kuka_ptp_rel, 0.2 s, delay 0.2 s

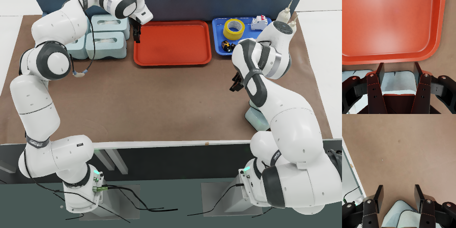R joints -17 -48 26 -153 36 106 -76, 307 -270 199, -1 26 -97, 93 -36 -11, 52. L joints 13 41 -56 -83 37 107 51, 651 154 115, 1 3 -100, -100 6 -1, 53. Camera -292 11 1175, 43 -1 -90, -2 -100 0

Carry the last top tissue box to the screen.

R: PTP_REL {A1 -0.67, A2 -1.23, A3 -1.74, A4 -0.58, A5 -1.58, A6 -1.14, A7 -0.50}
R: GRIP(52.3)
L: PTP_REL {A1 -0.57, A2 -0.57, A3 -1.17, A4 -1.41, A5 -0.82, A6 1.41, A7 -0.24}
L: GRIP(53.6)
